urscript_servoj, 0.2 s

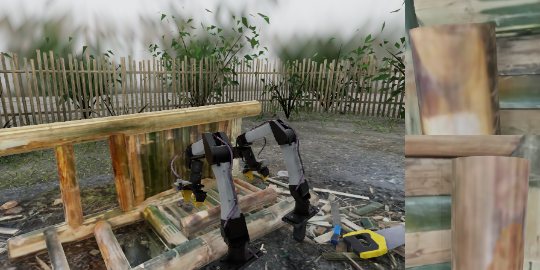R joints 2 110 82 -81 15 96, 282 -262 245, -30 -27 -91, -95 7 29, 94. L joints -16 116 90 -78 -16 -98, 323 182 237, -15 33 -93, 97 -14 -21, 94. Camera -466 773 781, 75 -62 -22, -64 -77 0
servoj([0.0356, 1.9222, 1.4354, -1.4105, 0.2600, 1.6783]) # right
rq_move(1) # right
servoj([-0.2856, 2.0265, 1.5636, -1.3620, -0.2763, -1.7167]) # left
rq_move(2) # left

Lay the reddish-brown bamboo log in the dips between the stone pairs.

servoj([0.0283, 1.8986, 1.4235, -1.4629, 0.2756, 1.6934]) # right
servoj([-0.2748, 1.9789, 1.5624, -1.4252, -0.2679, -1.7325]) # left
rq_move(0) # left
